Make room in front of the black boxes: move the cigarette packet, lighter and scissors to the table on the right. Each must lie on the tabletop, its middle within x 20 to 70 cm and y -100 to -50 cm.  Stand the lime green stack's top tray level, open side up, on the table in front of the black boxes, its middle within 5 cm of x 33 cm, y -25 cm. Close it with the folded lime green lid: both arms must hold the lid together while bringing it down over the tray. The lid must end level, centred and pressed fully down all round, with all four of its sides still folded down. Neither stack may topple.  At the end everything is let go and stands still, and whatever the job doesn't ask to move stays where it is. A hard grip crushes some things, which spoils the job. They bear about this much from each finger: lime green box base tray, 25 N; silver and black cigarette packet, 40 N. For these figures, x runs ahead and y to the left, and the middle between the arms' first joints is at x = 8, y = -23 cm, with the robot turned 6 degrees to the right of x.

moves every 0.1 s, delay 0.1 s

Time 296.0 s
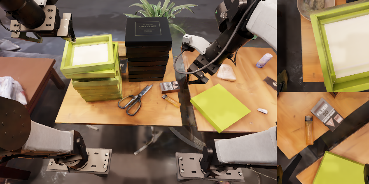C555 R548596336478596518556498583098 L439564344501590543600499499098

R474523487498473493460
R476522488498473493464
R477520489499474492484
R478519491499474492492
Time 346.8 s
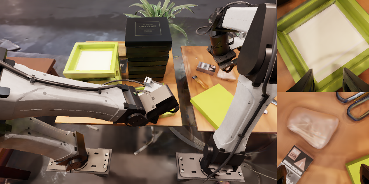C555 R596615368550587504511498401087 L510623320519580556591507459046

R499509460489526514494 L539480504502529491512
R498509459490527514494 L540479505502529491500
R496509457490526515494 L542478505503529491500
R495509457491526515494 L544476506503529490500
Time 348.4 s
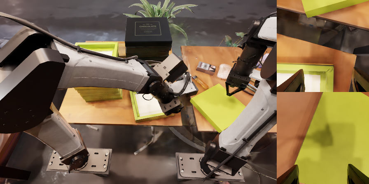C555 R596622338501598482441487421059 L537622321552585511524498403058

R492495478497509506500 L524479512503509492500
R492495480497508506500 L523479512504508492500
R492496479497508506500 L522479512504508492500
R492496480497507506500 L521479512503507492500
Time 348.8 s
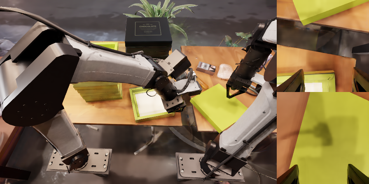C555 R596623335497599484435486426059 L540621322552585505515497401058

R492495483496505505500 L518480511503505492500
R493495486496503504500 L516480510503503492500
R492495487496502504500 L514480509504501492500
R493495487496502503500 L515480510504500491500
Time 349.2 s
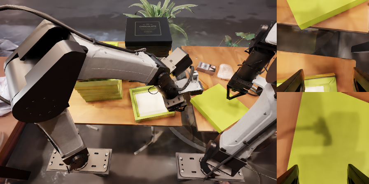C555 R596622334495599485433486427059 L540621322552585503512496401058

R493495487495502503500 L515480511504500491500
R493495487495502503500 L515480511504500491500
R494496487495501503500 L514480511504499492500
R494496488495501503500 L512484508503499493500
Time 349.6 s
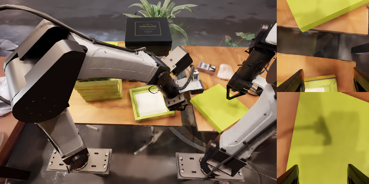C555 R595622333494599485433485428059 L542619324555583504511497401058

R496497491496500502500 L507490505502499495500
R497499494497500502500 L503494502
R499500497 L500496501
L499498500
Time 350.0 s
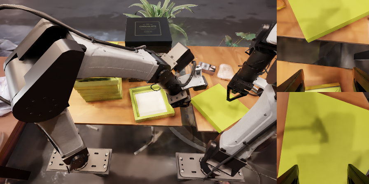C555 R594621331492598481433481429059 L545617325559581505511499401058

L499498499
L499498499
L499499499
hold
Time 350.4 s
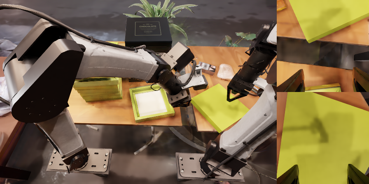C555 R594621331492598481432480429059 L545616325559580506512499401058

L498501499
L498502499
L498502499
L498502499
L498503499
R498500491503507502500 L507504503500509502500
R497500481505514505500 L517505507500517502500
R495498472507520507500 L525507512500524503500
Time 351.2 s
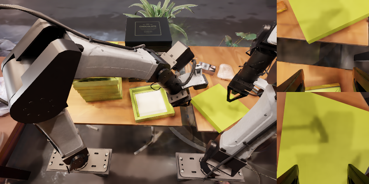C555 R594622328488598482430479432059 L546615326560580504507499400058

R493495473508523507500 L528512513499528504500
R492494476510524507500 L524518510499530505500
R490495477510524508500 L521521508498531505500
R490495477511524507500 L519523507498532505500
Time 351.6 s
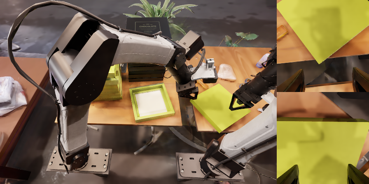C555 R592620316477597495415477452059 L558617335558581489479501402058

R490494478511523507500 L517523506498531505500
R492496487508516505500 L508520499497524505500
R493497489508514504500 L498517492496516505500
R493499489507513504500 L492514487495510505500
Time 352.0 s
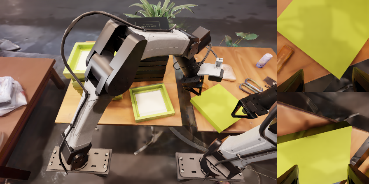C555 R591618310473596507409477465059 L563619338554582479461502408058

R492499486507514504500 L494512490495506504500
R495498491506511502500 L497510494496504503500
R495502495504508502500 L499510495496503502500
R495506497503506502500 L499510496497502502500
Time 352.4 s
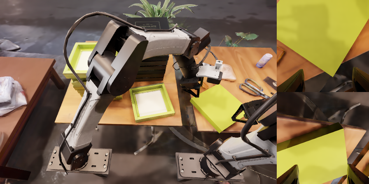C555 R590618305472595516406476476059 L562621336551582475457499410058

R496508497503505502500 L498509497497501502500
R498508497503505501500 L499504499
R499508498504505500500
R499508498504505500500 L501498501
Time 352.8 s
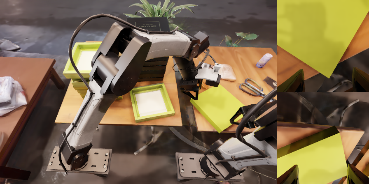C555 R589620303471594518405474480059 L561623335549583473456497410058

R499506500503503500500
R500503502503501499500
R500501503
R500501502
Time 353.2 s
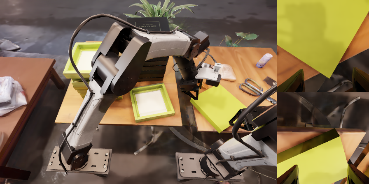C555 R589621303471594520405474482059 L561622335549583473456497410058

R499502502
R499502502
R499501501
hold
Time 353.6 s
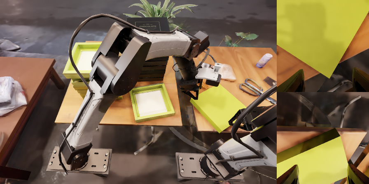C555 R588621303471593521405475482059 L561622335549583473456497410058

hold
hold
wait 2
R500506500499500502500 L499510502
R500512500498500504500 L499520504501499499500
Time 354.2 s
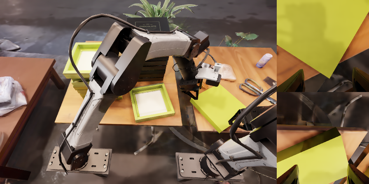C555 R588621303472593522405476482059 L562622335550582473456497410058

R500520500497499505500 L498531505
R501525501497499504500 L495540503
R501528501 L497543501
R503530501 L498542500
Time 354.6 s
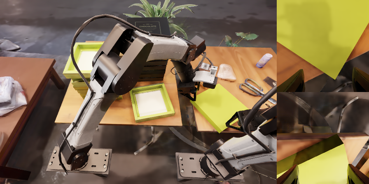C555 R588628303467592519406470482059 L561630337551582474457498410058

R504522501 L499530499
R505513502 L499518499
R503505507 L502509496
R498503509 L503507492
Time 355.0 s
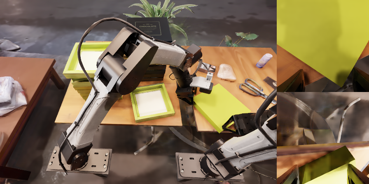C555 R589633303468593520406471482059 L562636338551582475457499410058

R494502511 L505507489
R492502512 L506506486
R492502513 L507506485
R492501513 L508506484
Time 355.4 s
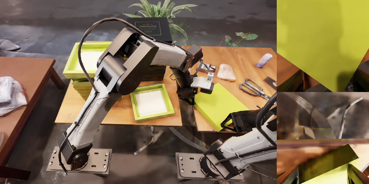C555 R587633306469593518406472481059 L563636337552582475458499409058

R492501512 L507506486499500502492
R493501511502500502500 L507506485499501502492
R494499510503500503500 L508503485499502501494
R494497510503499503500 L509500484499503500500
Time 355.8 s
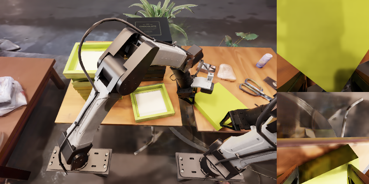C555 R587633306470594516405473484059 L562637338551583477461498408052

R495486510503498503500 L509489483499502500500
R496475510503496503500 L509478481499500500500
R494464508503493504500 L507467481499498500500
R490459504502491506500 L506456480499496499500
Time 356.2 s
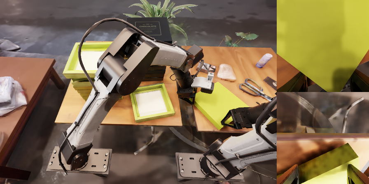C555 R589629308471594517405474482059 L562637337549584477463496407051

R483463502501487508500 L501449481500492497500
R476468501500483509500 L496448483502487495500
R471478503500479509500 L488459482502483495500
R469485505500477509500 L487468484502480494500
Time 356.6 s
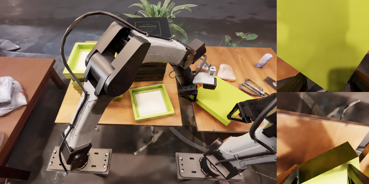C555 R587619310468594513409474467059 L555626334551585486479496402051

R468491506500477509500 L486476484501480493500
R467494506499478509500 L486478485501480493500
R466495507498478510500 L486477486502481492500
R466495507498478510500 L485476487503480492500
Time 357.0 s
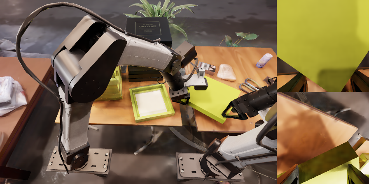C555 R580619313464593506420472447059 L544626329550587495502494400051

R465495508498478511500 L485475489504480492500
R465495508497479511500 L485475490504479492500
R464494509497478511500 L484476492504479492500
R462493510497478511500 L482478493504478492500
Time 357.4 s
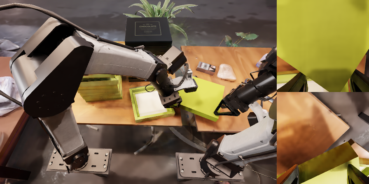C555 R572620317460592495435468431059 L533623325549587506524493403051

R460493511496478511500 L481479494504477492500
R459493511495479511500 L480481494504477493500
R459493511494479511500 L480481496504477493500
R459493510493480511500 L480482497504478493500
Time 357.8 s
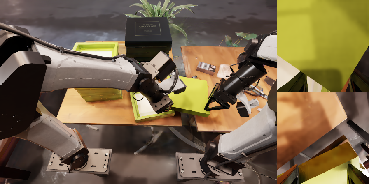C555 R564620322460590485452465419059 L524622321546587516543493410051

R458493510493481510500 L480483499505479493500
R458493508492483509500 L479485499505481494500
R455494508492485508500 L477486500504484495500
R456494507492487508500 L478488502504486495500
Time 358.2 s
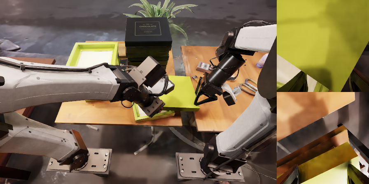C555 R553620329462589474473463411059 L513620319543587525561493421051

R458494505492490507500 L480489503505489495500
R463494502492493507500 L484489505505491495500
R469494498492495506500 L489489506506493495500
R473494496491497505500 L491490508506495496500
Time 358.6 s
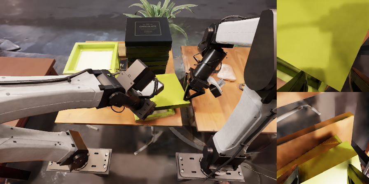C555 R545620333463588471483463409059 L507619318542586528567492426051

R475494495491498505500 L493491508506496496500
R477494494492499504500 L494492509506497496500
R479494493492499504500 L495492508506498496500
R482494491492500504500 L499492508506499496500
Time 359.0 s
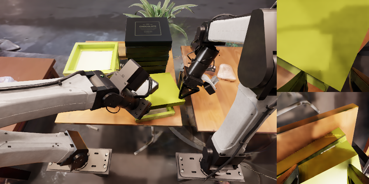C555 R541620334463588469486462409059 L504619318541586530570492429051

R482495493492499504500 L499491508506499496500
R482495493492499504500 L499491508506499496500
R482495493492498504500 L499491507506499496500
R485495492493499504500 L502491506506500496500
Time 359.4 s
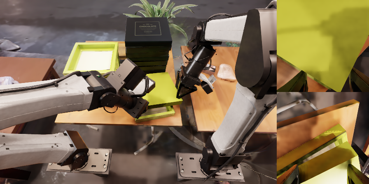C555 R539620334464587468487461409059 L501619319540586532572492431051

R488495492493500504500 L506491506506501496500
R489495493494500504500 L507491506506501496500
R489495493494500504500 L507491506506501496500
R489495493494500504500 L507491506506501496500
R489495493494500504500 L507491506506501496500
R489495493494500504500 L507491506506501496500
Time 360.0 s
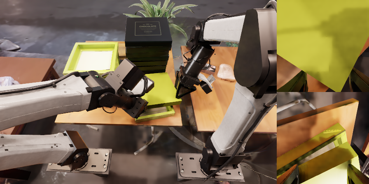C555 R539620334464587467488460409059 L501619319540586532572492431051

R490496493494500503500 L506491507506501496500
R490496493495500503500 L506491507506501496500
R492496493496500503500 L508491507505501496500
R493496494497500503500 L509491507504501496500
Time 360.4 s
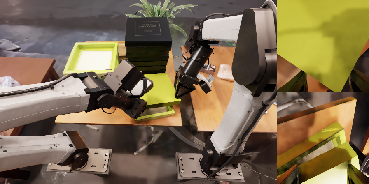C555 R538620334464586465487458410059 L500619319539586533572494431051

R494497494497500503500 L509492506504501496500
R494497494497500503500 L510492506504501496500
R494497495498500503500 L510492505503502496500
R494497495498500503500 L510492505503502495500
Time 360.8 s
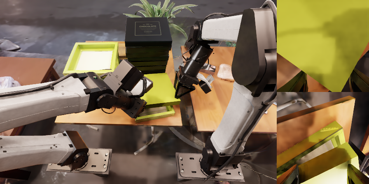C555 R538620334464586465487458410059 L500619320539586534573495432051

R494498495498500503500 L510492504503502495500
R495498495498500503500 L510492504503502495500
R495497495498500503500 L510492504503502495500
R494498495498500503500 L510492504503502495500
R494498495498500503500 L510492504503501495500
R495498495498500503500 L510492504502501495500
R494497495498500503500 L510492504502501495500
R494503495499500504500 L512494504504501495500
R494508496500500505500 L513495504505501494500
R494513495500500505500 L513499503505501494500
R494514495500500505500 L514500503504501493500
R494512496500500505500 L515497504504501493500
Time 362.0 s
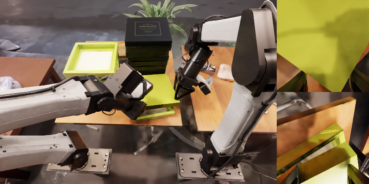C555 R538622333463586464487457411059 L500622319538585535572496431051

R494510497500500505500 L514496504503500493500
R494509497500500504500 L514496504503500493500
R494509496500499504500 L514497503502500493500
R494509495499499504500 L513498503502501494500
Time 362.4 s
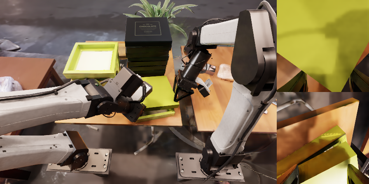C555 R538624332463586464487457411059 L499624319538585536572497431051

R495507494499499504500 L512497502501501495500
R495505494498499504500 L511497502501501495500
R495503494499499504500 L511495502501501495500
R495502494499499504500 L511495502501501495500
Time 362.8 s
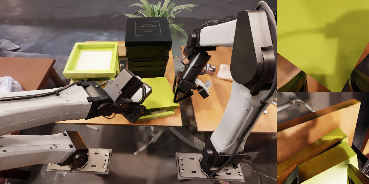C555 R537625332463585464487456411059 L499625318538585536572497431051

R495502494499499504500 L512494502501501495500
R495502494499499504500 L512494502501501495500
R495502495499499503500 L512494502501501495500
R495502495499499503500 L512494503501501495500
R495502495499499504500 L512494503501501495500
R495501495499499504500 L512494502501501495500
R495501495499499504500 L512494502501501495500
R495502495499499503500 L512494503501501495500
R495502494499499503500 L512494503501501495500
R495501495499499504500 L512494503501501495500
R495502495499499504500 L512494503501501495500
R495501494499499503500 L512494502501501495500
R495501495499499503500 L512493503501501495500
R495501495499499504500 L512493502501501495500
R495501495499499504500 L512494502501501495500
R493502493499499504500 L509494500501500495500
R491503491499499504500 L506495496501500496500
R490503488499499504500 L505496494501500496500
R488502488499499504500 L504495493501499496500
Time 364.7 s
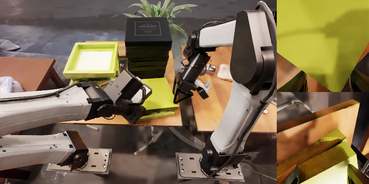C555 R537626331462585462488455412059 L499625317538585536572497430051

R488501488500499504500 L503494493500499495500
R488499489501499504500 L503493494500499495500
R488498489501500504500 L504493494501499495500
R488496489501500504500 L505493493501499495500
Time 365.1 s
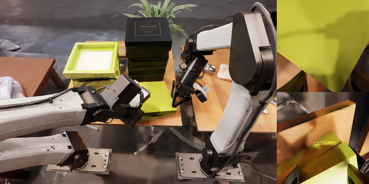C555 R535628327463584460488453412059 L497626314538585536572497431051

R490496492502500504500 L507492497501499494500
R491496495502500504500 L509491500501499494500
R492498498504500503500 L510493502501499494500
R492499499506499502500 L510496502502499494500
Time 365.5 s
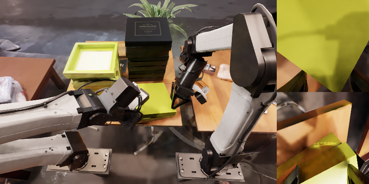C555 R535628326463584460488453412059 L497625313539585536572497431051

R491500498507499502500 L509498502502499495500
R492500498507499501500 L510498502502500494500
R494500499507499500500 L511497503503500494500
R495501500507499500500 L512496504503500493500
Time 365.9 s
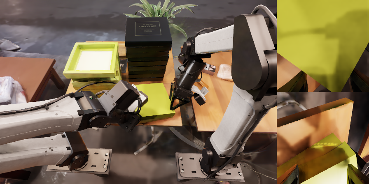C555 R533628326464586463488456411059 L495628312537586535572497431051

R496501500508499499500 L513496504504500493500
R496502500508499499500 L514495504504500493500
R497502500508499498500 L514495504504500493500
R497502501508499498500 L514495505504500493500
